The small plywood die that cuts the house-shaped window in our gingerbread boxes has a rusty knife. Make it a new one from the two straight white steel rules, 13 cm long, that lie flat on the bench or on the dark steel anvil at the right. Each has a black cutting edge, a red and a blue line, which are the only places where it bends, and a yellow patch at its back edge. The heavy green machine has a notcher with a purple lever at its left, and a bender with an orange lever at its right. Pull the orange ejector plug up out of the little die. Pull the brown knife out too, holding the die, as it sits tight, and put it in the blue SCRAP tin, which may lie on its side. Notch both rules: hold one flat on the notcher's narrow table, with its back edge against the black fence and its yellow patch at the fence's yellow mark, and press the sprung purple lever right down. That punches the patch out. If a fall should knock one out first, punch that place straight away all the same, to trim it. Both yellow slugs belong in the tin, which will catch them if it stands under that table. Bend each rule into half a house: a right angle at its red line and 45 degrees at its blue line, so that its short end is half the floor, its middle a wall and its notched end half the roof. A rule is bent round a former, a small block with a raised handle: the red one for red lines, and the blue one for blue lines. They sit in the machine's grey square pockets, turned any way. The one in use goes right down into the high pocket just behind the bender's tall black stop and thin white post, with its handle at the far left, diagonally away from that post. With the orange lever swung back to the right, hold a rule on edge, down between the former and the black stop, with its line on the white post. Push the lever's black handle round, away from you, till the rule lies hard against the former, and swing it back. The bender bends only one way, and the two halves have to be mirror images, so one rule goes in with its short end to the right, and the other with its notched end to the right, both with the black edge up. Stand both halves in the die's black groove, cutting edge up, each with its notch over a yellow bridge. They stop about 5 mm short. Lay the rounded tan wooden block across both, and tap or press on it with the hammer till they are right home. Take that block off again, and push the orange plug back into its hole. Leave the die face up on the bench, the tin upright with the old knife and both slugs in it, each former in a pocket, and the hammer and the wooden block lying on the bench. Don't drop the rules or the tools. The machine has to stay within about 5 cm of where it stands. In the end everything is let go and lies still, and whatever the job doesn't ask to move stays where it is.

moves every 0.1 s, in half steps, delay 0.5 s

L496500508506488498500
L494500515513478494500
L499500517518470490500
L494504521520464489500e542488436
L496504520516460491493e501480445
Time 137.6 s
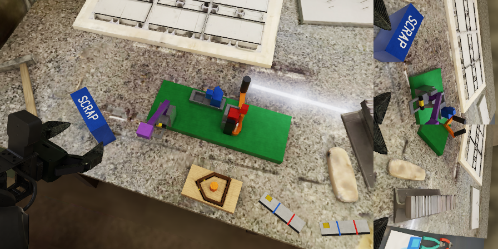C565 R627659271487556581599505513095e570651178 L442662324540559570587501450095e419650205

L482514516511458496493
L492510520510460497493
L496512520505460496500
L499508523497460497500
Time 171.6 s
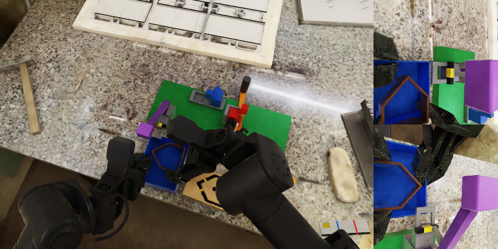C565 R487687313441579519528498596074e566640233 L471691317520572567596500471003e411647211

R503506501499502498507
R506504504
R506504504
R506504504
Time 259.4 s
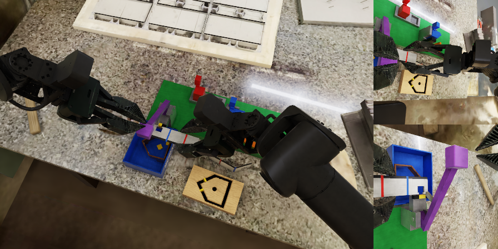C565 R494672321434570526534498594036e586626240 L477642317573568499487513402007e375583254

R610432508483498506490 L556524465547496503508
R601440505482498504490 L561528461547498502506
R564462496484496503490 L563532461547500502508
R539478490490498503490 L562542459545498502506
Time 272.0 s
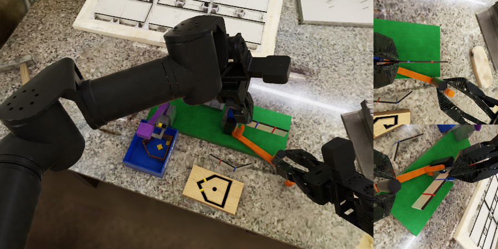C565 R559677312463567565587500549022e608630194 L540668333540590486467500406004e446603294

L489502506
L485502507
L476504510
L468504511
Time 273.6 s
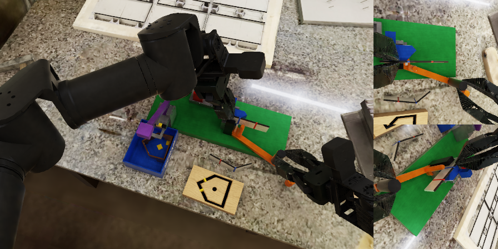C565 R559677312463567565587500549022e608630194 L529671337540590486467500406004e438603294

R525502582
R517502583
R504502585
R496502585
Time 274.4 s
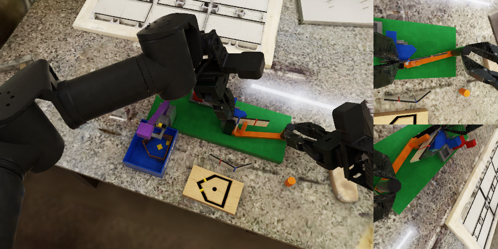C565 R568677333463567565587500550022e606628211 L529671337540590486467500406004e438603294

R489504518
R489504518
R489504518
R490504516
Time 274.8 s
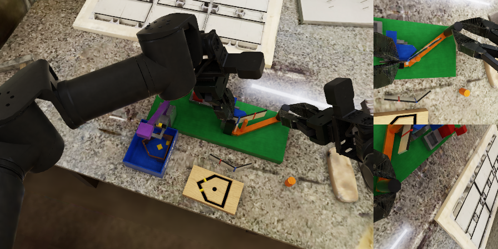C565 R567677347463567565587500549022e601627223 L529671337540590486467500406004e438603294

R492504509
R495504504
R497504503
R497504503
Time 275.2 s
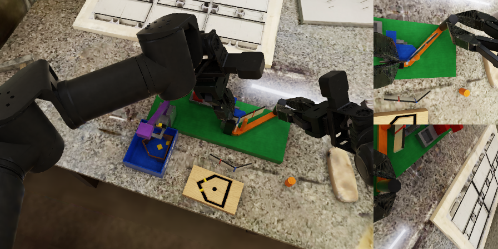C565 R565677351463567565587500549022e599626227 L529671337541590486467500406004e438603294

R497504503
R496504501
R496504501
R496504501
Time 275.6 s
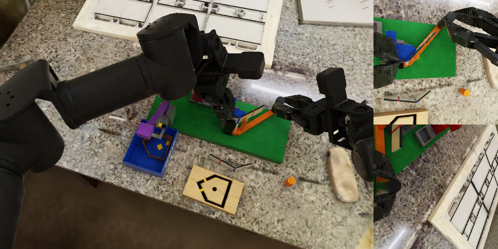C565 R565677352463567565587500550022e598626228 L529671337541590486467500406004e438603294

R497504503
R497504503
R496504501
R496504501
R496504501
R508504472
R519504443
R520504405
R513504386
R492504379
R474504380
R464504402 L499478498
R461504424 L499454498
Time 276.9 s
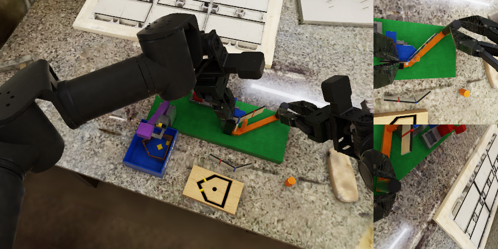C565 R567677345464567565587499549022e601627222 L529671337541590486467500405004e438603294

R474504460 L502430499
R489504485 L501422497
R497504497 L495434478499504498497
R497504497 L490450461499510498497
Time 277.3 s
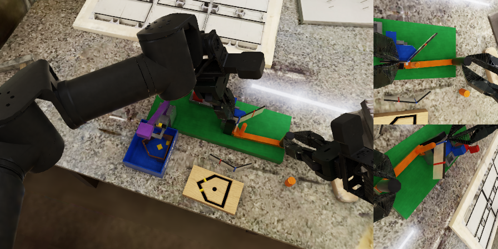C565 R566677323464567565587499549022e608629203 L529670337540590486467500405004e438603294

R497504497 L472462427499518498497
R497504499 L461462401500524500497
R497504499 L463470388498526501497
R497504499 L472480389497528499497e453512486
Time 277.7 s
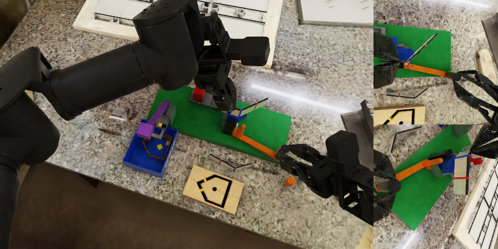C565 R562677316464567565587499549022e608629197 L528657336540591486467500405004e435598295

R497504499 L493502401499528498497e477524488
R497504499 L511526412500526500497
R497504499 L539554418498528501497
R497504499 L559574424498530501497
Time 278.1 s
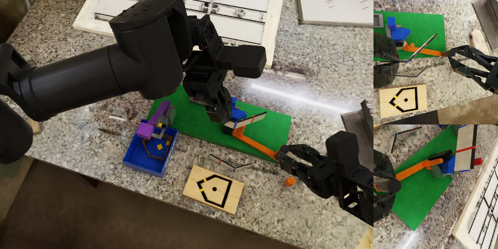C565 R562677316463567565587499550022e608629196 L522651322538590482457500410004e427596294

R497504499 L571592426496530501497
R497504499 L576600429496530501497
R497504499 L576600431496528501497
R497504499 L573598432496528501497
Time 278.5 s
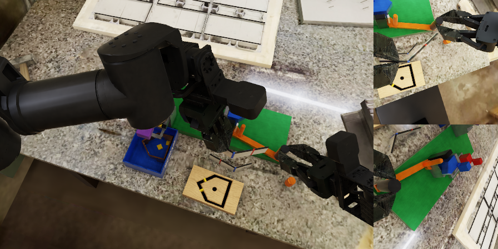C565 R562677316463567565587499550022e608629196 L522653305535591476442501419004e424600292

R497504499 L551584450496520501497e565546481
R497504499 L532574464497512503497e546542479
L514556479496506501497
R497504499 L505542484
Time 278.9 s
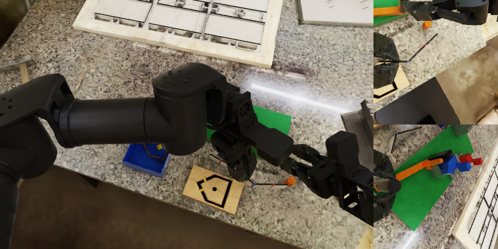C565 R562677316463567565587499550022e608629196 L537670293530590469426501432004e436607292

R497504499 L498530492
R497504499 L499524490
R497504499 L501512491
R497504499 L501504491
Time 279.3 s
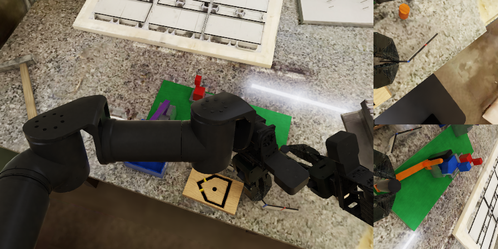C565 R562677316463567565587499550022e608629196 L546686285525590466419500442004e447615289

R497504499 L501500491
R497504499 L501500491
R497504499 L499500492
R497504499 L499500492
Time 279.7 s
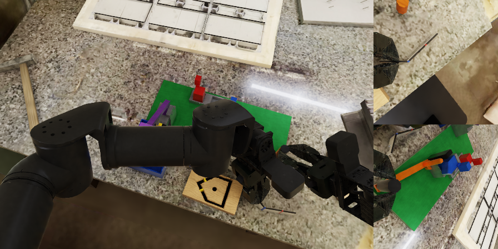C565 R562677316463567565587499550022e608629196 L546692285525590465419500442004e448618288

R497504499 L499502492
R497504499 L499502492
R497504499 L499500492
R497504499 L499500492
R497504499 L499500492
R497504499 L499500492
R497504499 L499500492
L499502492498500501521
L500502494498500501521
L501500496500500500518
L501500497500500500507
R497504499
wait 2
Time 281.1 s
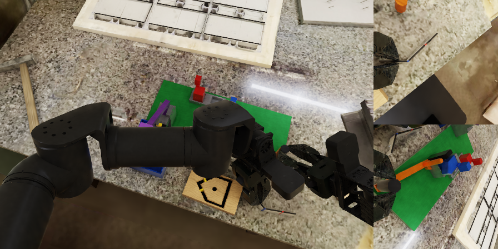C565 R562677316463567565587499550022e608629196 L546692285525590465418500442011e448618288

hold
R497504499
hold
R497504499 L498470501
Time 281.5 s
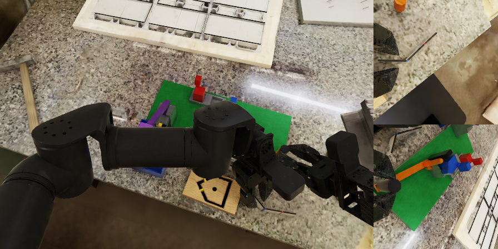C565 R562677316463567565587499550022e608629196 L547692284525590464418500442023e448617288

L499440503
L494420521498494494505
R497504499 L485420538494488489505
L470410562491480486512
R497504499 L463394575489474480510
R497504499 L461394588489470478509
L461402593487470479505e436498491
L465432600487470479505e454508488
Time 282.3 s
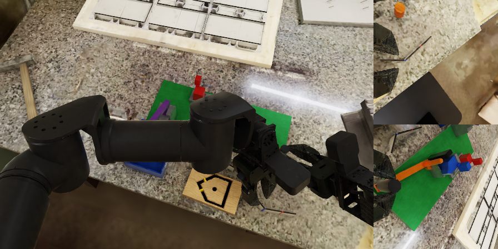C565 R562677316463567565587499550022e608629196 L546681285527589463420500440025e445614290

R497504499 L468456607484468478500
L468492622485468480506
R497504499 L472512633485468480500
L474526633484470482500
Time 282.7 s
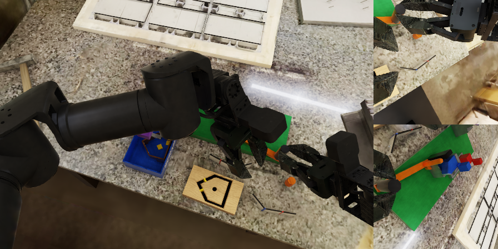C565 R562677316463567565587499550022e608629196 L539662299545581462432503427036e432611290

L477528630486472482500
L483522604489476485500
L487516582490480489500e551504507
L495502544495490491500e535502503
